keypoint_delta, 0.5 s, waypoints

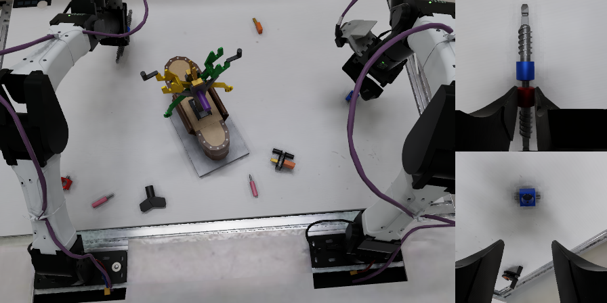R 329 710 416, -13 98 18, 64 -5 77, 59. L -291 757 598, 7 73 68, 100 0 -10, 21. Camera 804, -1 94 33, 100 1 0

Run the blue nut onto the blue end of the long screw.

R498527511482493490481501502 L501493502478495507520495502
